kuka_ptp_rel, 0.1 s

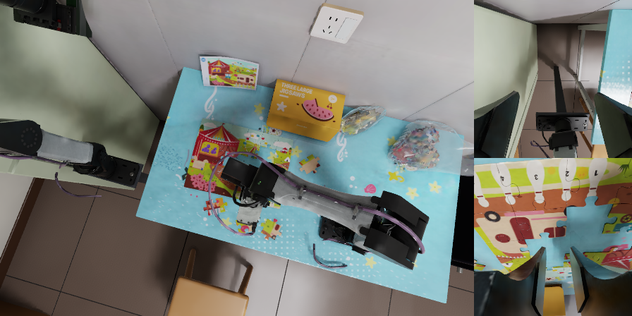R joints 80 104 69 -52 0 -100, 93 -72 37, 1 4 -100, 0 100 4, 27. L joints 11 86 110 -86 6 9, 281 442 303, 48 -2 -88, 1 -100 2, 87. Camera -10 -35 832, 18 5 -98, 26 -97 0

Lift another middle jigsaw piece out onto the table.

R: PTP_REL {A1 -0.04, A2 0.35, A3 -0.26, A4 0.44, A5 -0.08, A6 0.03}
R: GRIP(28.2)
